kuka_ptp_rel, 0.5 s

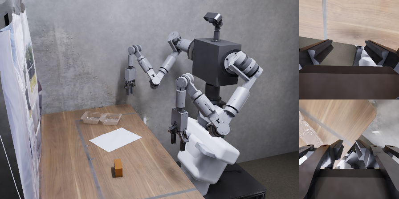R joints 142 -99 -39 -113 -53 132 -2, 414 -465 170, 5 -5 -100, -82 -58 -1, 30. L joints 48 69 -78 -107 -44 134 -55, 424 464 168, 3 3 -100, 12 -99 -2, 74. Camera 1020 1681 923, -32 -88 -34, -94 34 0

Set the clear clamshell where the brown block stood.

R: PTP_REL {A1 -4.81, A2 -13.71, A3 -14.62, A4 8.17, A5 1.25, A6 -18.92, A7 53.96}
R: GRIP(36.4)
L: PTP_REL {A1 -6.63, A2 6.95, A3 8.06, A4 16.80, A5 16.12, A6 -15.30, A7 -16.62}
